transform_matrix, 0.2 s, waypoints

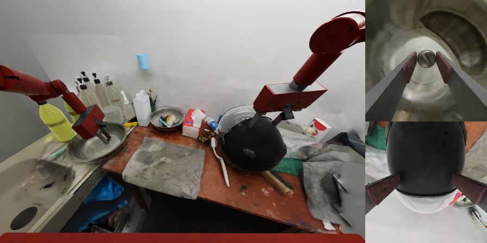R 480 -309 247, 26 2 -97, -16 99 -2, 94. L 571 397 65, 5 -20 -98, -98 -18 -1, 35. Base. Head 0 38. Camera 108 0 540, 79 0 -61, 0 -100 0
right matrix: -0.954 -0.155 0.257 0.480 -0.156 0.988 0.017 -0.309 -0.257 -0.024 -0.966 0.247; gripper: 0.094
left matrix: 0.177 -0.983 0.048 0.571 -0.962 -0.184 -0.204 0.397 0.209 -0.010 -0.978 0.065; gripper: 0.035
base: 0.000 0.000 0.000
head: 0.000 0.662

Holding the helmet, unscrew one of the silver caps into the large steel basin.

right matrix: -0.957 -0.149 0.248 0.478 -0.151 0.989 0.011 -0.309 -0.247 -0.026 -0.969 0.245
left matrix: 0.177 -0.983 0.048 0.573 -0.962 -0.184 -0.204 0.407 0.209 -0.010 -0.978 0.043; gripper: 0.021
head: 0.000 0.660
